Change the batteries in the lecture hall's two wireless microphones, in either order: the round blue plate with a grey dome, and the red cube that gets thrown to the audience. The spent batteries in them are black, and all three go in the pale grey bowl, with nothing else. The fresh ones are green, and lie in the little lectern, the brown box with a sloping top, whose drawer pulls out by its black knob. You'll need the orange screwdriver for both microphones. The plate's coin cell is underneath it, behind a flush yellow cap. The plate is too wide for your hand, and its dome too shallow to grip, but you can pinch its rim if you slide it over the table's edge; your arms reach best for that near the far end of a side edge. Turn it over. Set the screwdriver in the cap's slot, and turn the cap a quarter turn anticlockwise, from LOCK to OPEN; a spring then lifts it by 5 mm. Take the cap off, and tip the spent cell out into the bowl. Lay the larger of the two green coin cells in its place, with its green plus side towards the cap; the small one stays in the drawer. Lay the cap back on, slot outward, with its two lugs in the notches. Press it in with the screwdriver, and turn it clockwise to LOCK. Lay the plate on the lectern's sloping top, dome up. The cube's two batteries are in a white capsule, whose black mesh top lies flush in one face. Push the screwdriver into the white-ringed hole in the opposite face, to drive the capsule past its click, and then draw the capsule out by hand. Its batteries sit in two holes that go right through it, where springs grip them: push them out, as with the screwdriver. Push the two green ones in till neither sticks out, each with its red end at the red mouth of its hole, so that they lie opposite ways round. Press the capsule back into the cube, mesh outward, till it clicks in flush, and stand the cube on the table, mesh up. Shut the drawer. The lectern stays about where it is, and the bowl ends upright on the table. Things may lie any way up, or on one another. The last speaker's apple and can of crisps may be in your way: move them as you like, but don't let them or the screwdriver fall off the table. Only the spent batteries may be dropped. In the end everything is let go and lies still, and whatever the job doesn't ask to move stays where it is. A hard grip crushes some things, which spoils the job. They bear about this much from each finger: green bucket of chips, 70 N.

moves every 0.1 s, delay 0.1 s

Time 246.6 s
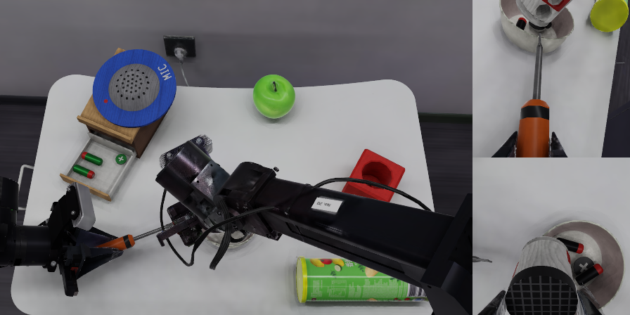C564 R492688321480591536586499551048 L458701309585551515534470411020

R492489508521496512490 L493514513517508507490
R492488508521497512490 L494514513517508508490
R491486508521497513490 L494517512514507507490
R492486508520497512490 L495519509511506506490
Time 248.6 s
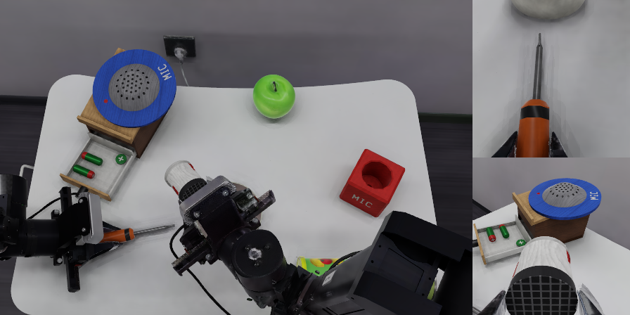C564 R487682325443527577579491561048 L455714317581556519522502402020

R499495500
R499494500502500502490
R500496500
R500498500
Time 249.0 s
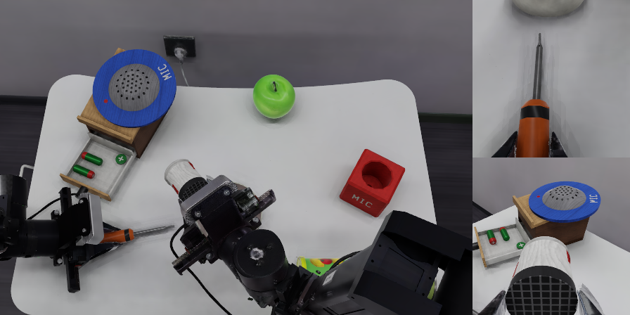C564 R487681325442526577578491561048 L455715316581556519522502402020

hold
hold
hold
L500500500500500500522
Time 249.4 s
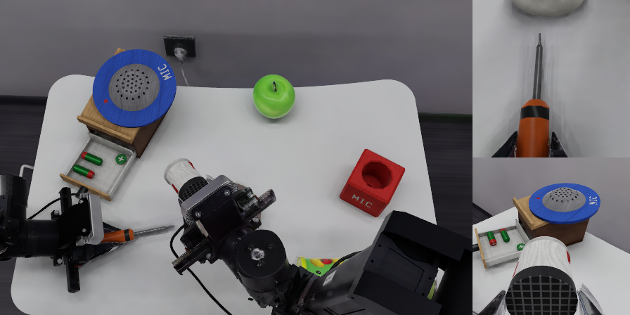C564 R487681325442525578578491561048 L455715316581556519522502402020

L500500500500500500522
L500500500500500500517
hold
hold
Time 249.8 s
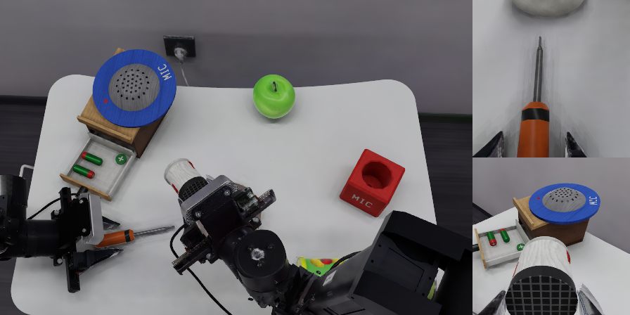C564 R487681325442525578578491561048 L455715316581556519522502402041

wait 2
L497491499
L495482499
L491475502500502503500
L489472504500505506500
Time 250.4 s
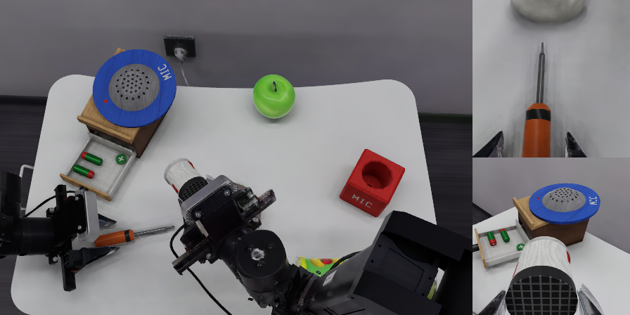C564 R487681325442525578578491561048 L453710317580556519522502402041

L488482508500508512495
L489492511500510516495
L489498513501511519492
L489498514501511519495
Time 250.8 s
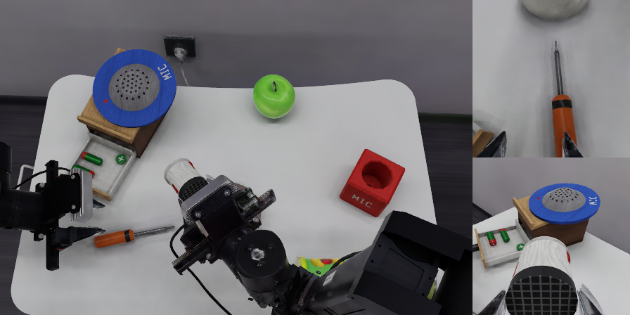C564 R487681325442525578579491561048 L449704322572568513512505401035

L489498515501511519493
L489498515501511519495
L489498514500511519493
L488498515500511519495
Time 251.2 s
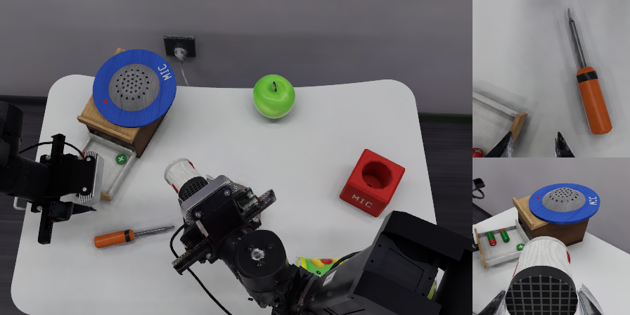C564 R487681325442525578579491561048 L445703329555583506497509400027

L488498515500511519493
L487498515500511519495
L487497516500512519500
L487497516501512519500
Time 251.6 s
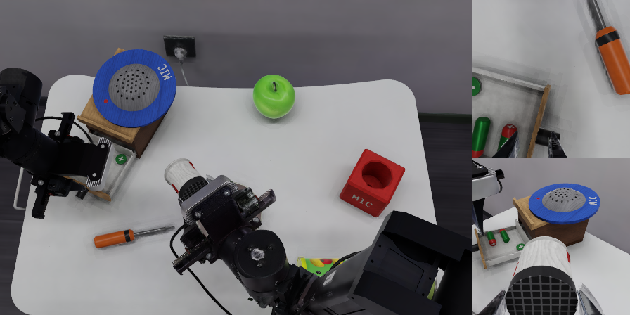C564 R487681325442525578579491561048 L441702337535594500481507402019

L487497516501512519500
L488497515500511519500
L491497509500507513500
L492500506500506510500
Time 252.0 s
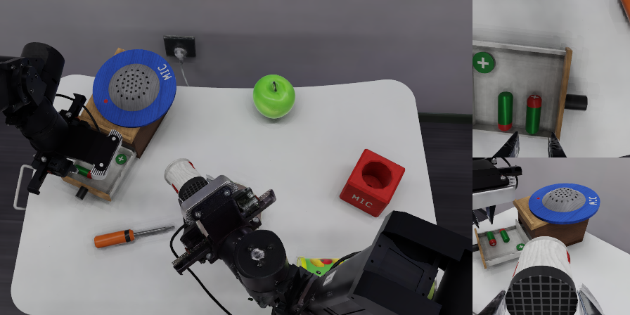C564 R487681325442525578579491561048 L437701344513599498467503406019

L492503507500506510500
L493503508500506510500
L495501505500504507500
L496503502500502504500
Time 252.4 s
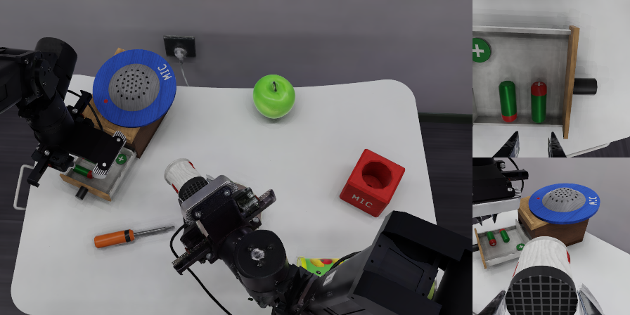C564 R487681325442525578579491561048 L435702346503600498462499408019

L497505500
L498506501
L498506501500502502500
L498505501
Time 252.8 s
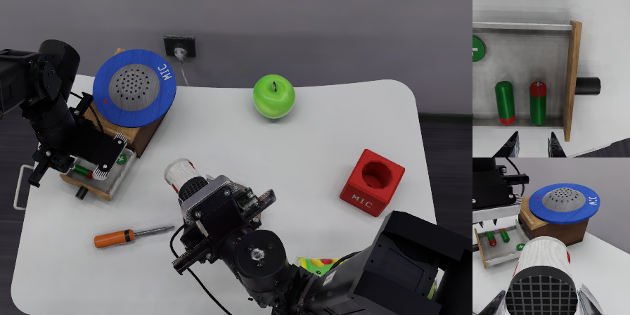C564 R487681325442525578579491561048 L434705347501600497461498408019

L498502500
hold
hold
hold
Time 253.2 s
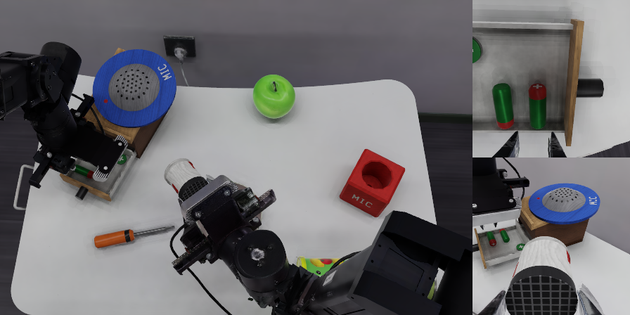C564 R487681325442525578579491561048 L434706347500600497460498408019

L499499500
hold
hold
hold
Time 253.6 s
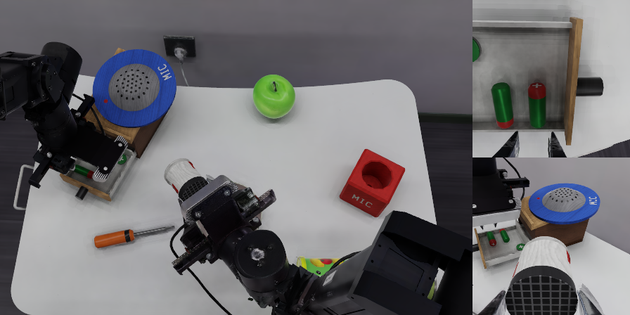C564 R487681325442525578579491561048 L434706347499600497460497409019

hold
L499502501
L499504500500500501500
L499509500
L499512500499499501500
L500512500
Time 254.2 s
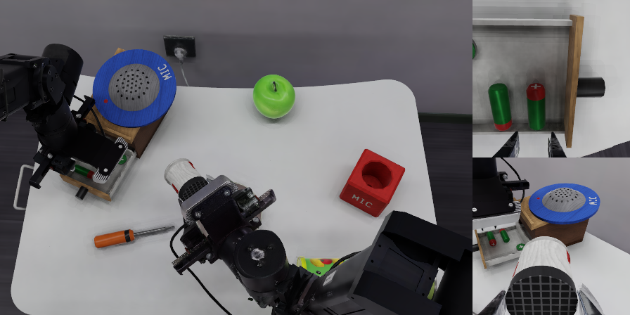C564 R487681325442525578579491561048 L434707347498600497459497409019

L500509500
L500508501
L500509500
L500508499
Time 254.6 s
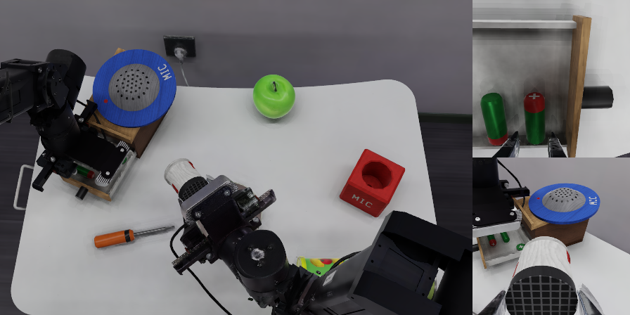C564 R487681325442525578579491561048 L434711347498600497459496409019

L500506500
L499506500
L499505500
L499503499
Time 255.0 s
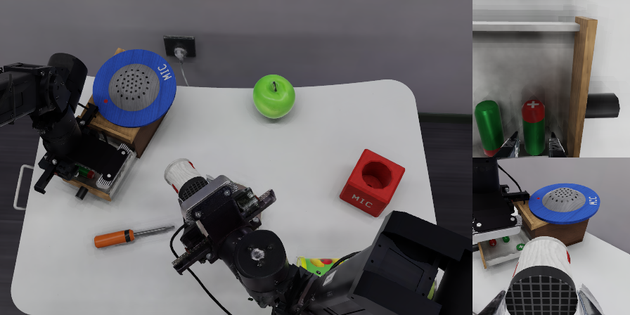C564 R487681325442525578579491561048 L434713347498600497459496409019

L500501499
L500501500
L499501499
L499501499
hold
L500501500500499500487
L500501500500499500487
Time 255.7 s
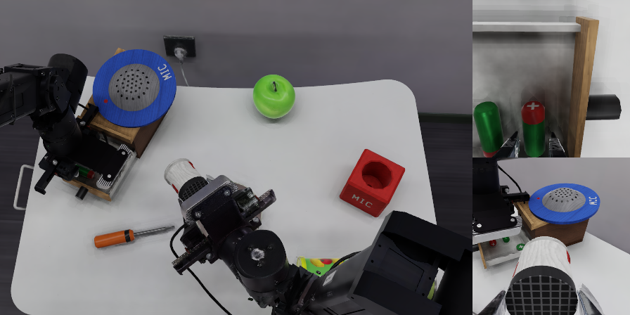C564 R487681325442525578579491561048 L434713347498600497459496409014

L499501500500499501493
L499501500500499501493
L499501500500499500493
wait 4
L500497500
L500493500
L500479499
L501466499499499500490
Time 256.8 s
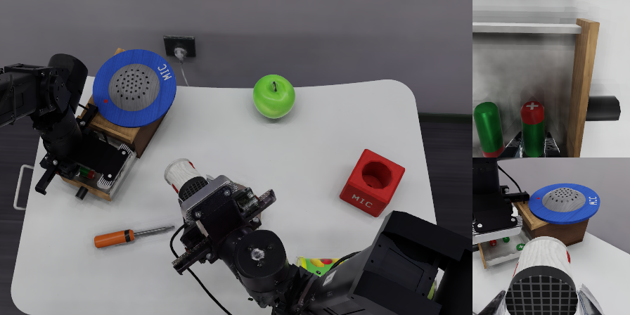C564 R487681325442525578579491561048 L434712346498600496460496408013

L507465495497494499490
L511473488493489498490
L516482480490486497490
L517485479489484496490
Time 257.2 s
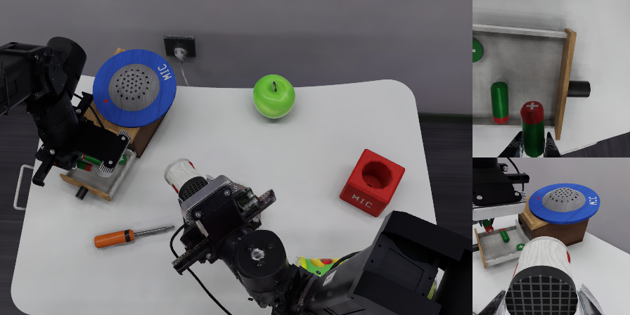C564 R487681325442525578579491561048 L436702344499600491469491405013

L518486478489482496490
L519486479489482496490
L519486478489482496490
L519486479489482496490
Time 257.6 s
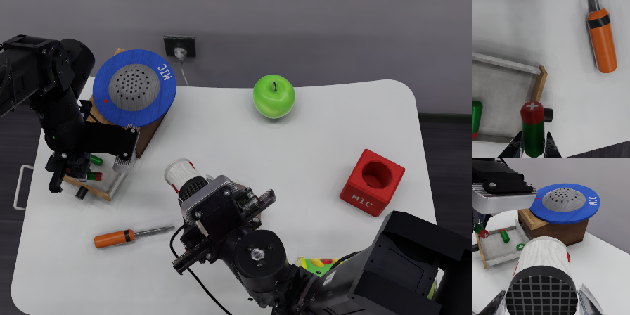C564 R487681325442525578579491561048 L442698337506597478490479403013

L519486479489482496490
L519485479489482496490
L519485479489482496490
L519485478489482496490
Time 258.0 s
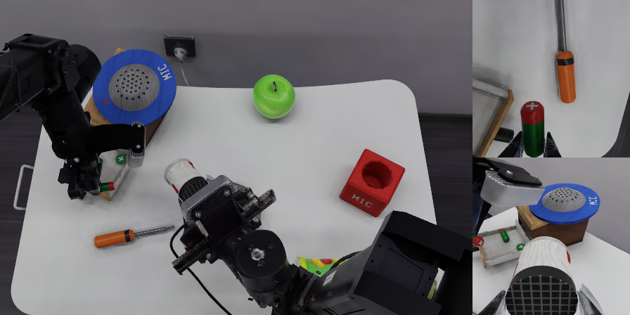C564 R487681325442525578579491561048 L449694329517593467514464408013

L519485478489482495490
L520485478489482495490
L520485479489482496490
L519486480490483496490
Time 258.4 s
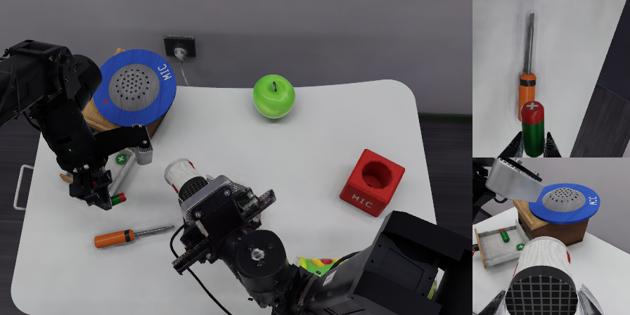C564 R487681325442525578579491561048 L455691322527588460530453417013

L514489487493488496490
L513490493494491497490
L515490495495492497490
L515490494495493497490
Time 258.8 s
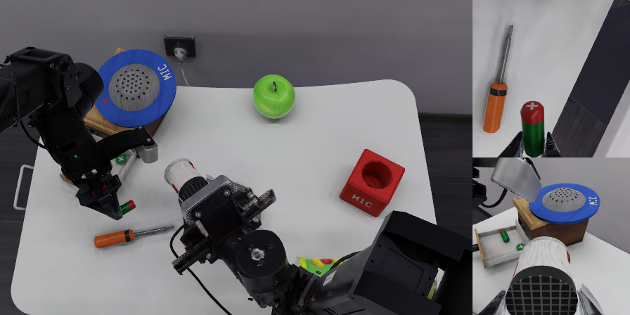C564 R487681325442525578579491561048 L459688318535584458542446427013

L513491495496494497490
L510492498498496497490
L510493501499498497490
L511493503
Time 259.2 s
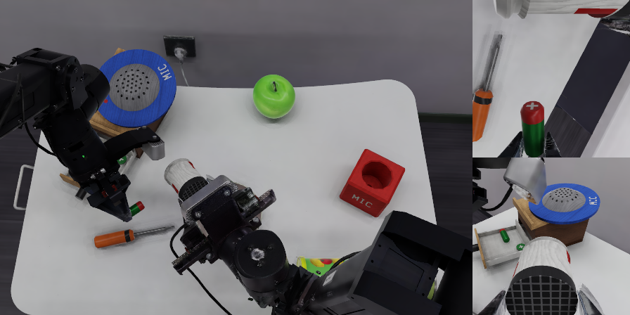C564 R487681325442525578579491561048 L463687317538582457546443432013

L511493504499499498490
L509495501
L505496499
L504496499
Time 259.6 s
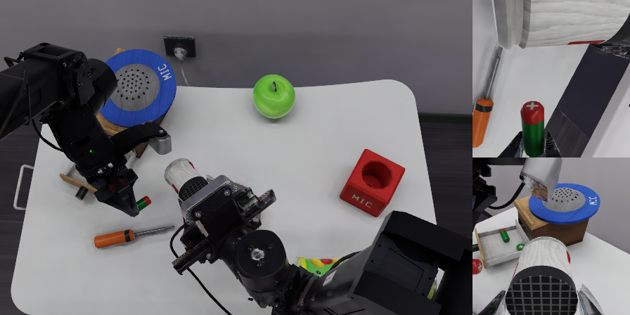C564 R487681325442525578579491561048 L465686319539582457546443432013

L503496499
L503496499
L503496498
L503497499
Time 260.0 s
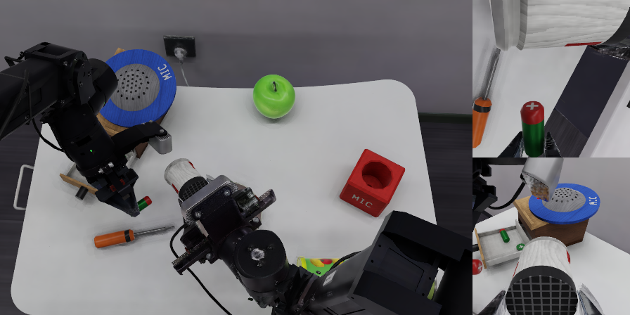C564 R487681325442525578579491561048 L466686318539581457546442433013

L502498500
hold
hold
hold
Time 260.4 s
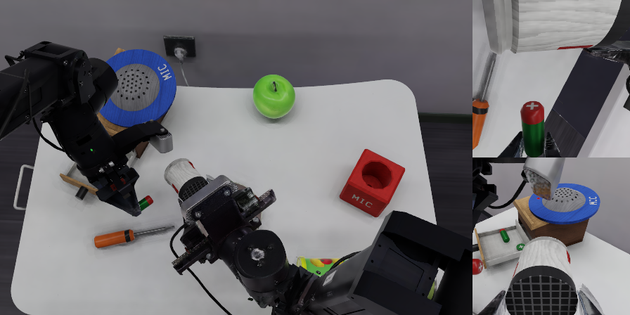C564 R487681325442525578579491561048 L466685318540581457546441433013

hold
L501500500
L503500501
L505500503500499499490
L506500503
L505501503
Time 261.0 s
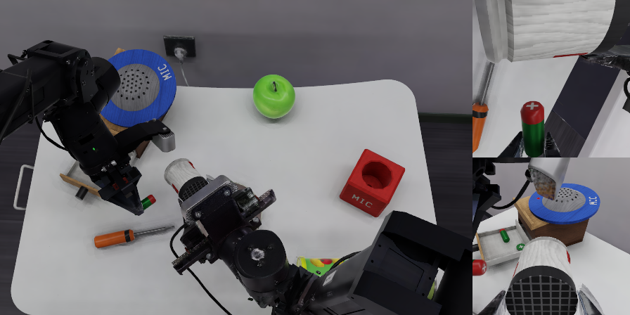C564 R487681325442525578579491561048 L467685319541580457545441433013

L506500504
L506500505
L505500504
L505500503
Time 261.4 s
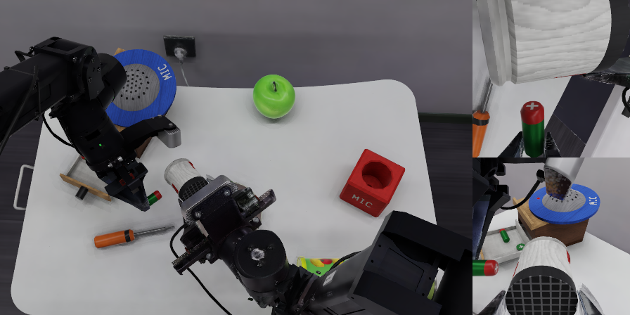C564 R487681325442525578579491561048 L470685321541580457545441433013

L506500504
L506499504
L505499504
L505499504
